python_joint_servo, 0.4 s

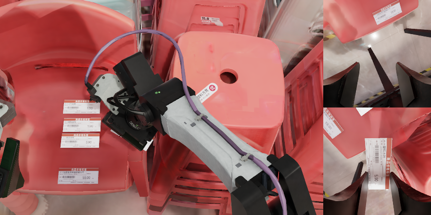R joints 33 113 91 -44 -9 -24, 364 -1 120, 25 34 -91, 85 -53 3, 36. L joints 13 73 61 -59 28 30, 253 244 183, 39 -39 -83, -42 -88 21, 61. Camera 2 -1 928, 47 -6 -88, -3 -100 6
right.servo_j([0.573, 1.975, 1.588, -0.775, -0.149, -0.411])
right.gripper.move(0.036)
left.servo_j([0.224, 1.278, 1.072, -1.026, 0.483, 0.530])
left.gripper.move(0.061)

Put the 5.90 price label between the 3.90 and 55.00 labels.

right.servo_j([0.672, 2.070, 1.726, -0.797, -0.213, -0.550])
right.gripper.move(0.029)
left.servo_j([0.445, 1.287, 1.126, -1.178, 0.560, 0.357])
left.gripper.move(0.062)
